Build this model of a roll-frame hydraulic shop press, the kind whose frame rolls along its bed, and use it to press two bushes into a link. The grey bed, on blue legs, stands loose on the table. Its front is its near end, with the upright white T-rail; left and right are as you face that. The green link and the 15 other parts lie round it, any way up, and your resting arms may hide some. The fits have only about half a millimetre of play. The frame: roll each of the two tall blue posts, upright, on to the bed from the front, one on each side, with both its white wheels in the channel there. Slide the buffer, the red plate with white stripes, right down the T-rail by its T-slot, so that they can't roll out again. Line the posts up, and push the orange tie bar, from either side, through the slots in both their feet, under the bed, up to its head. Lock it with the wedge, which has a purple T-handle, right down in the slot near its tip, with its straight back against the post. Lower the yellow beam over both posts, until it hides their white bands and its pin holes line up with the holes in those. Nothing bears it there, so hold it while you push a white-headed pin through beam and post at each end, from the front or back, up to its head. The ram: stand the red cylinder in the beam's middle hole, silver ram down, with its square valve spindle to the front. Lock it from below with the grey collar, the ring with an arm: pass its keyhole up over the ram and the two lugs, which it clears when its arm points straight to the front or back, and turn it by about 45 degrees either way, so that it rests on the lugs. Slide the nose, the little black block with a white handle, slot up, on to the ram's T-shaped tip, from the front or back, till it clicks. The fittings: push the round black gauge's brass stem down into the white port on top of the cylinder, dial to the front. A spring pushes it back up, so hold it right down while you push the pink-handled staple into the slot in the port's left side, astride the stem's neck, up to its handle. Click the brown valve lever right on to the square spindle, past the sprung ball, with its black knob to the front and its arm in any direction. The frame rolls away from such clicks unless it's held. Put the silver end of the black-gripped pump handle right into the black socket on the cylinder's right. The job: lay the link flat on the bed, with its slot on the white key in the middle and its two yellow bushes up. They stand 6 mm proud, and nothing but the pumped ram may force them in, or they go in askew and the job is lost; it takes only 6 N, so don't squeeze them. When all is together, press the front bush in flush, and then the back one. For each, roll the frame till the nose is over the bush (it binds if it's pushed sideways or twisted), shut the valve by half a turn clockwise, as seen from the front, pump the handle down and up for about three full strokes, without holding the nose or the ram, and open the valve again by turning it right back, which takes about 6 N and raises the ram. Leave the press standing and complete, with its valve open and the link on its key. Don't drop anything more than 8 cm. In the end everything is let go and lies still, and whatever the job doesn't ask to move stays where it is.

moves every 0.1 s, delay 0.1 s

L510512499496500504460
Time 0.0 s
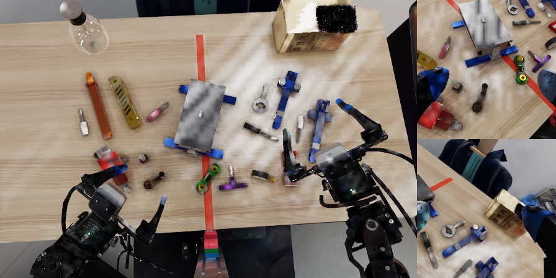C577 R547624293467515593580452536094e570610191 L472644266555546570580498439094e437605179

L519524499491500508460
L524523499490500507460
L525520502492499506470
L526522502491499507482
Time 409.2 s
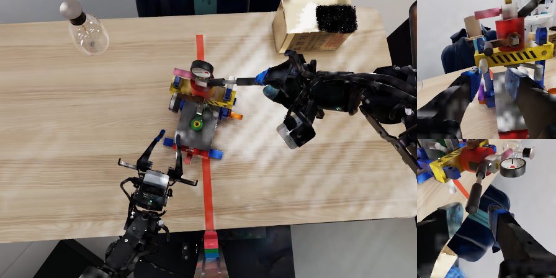C577 R525621305429560537448420529025e588585240 L483647291530483594595518473026e447624204

hold
hold
hold
hold
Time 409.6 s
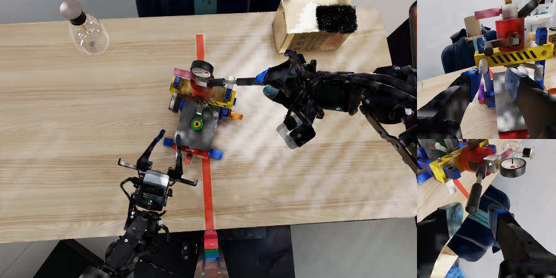C577 R525621305429560537448420529025e588585240 L483647291530483594595518473026e447624204

done
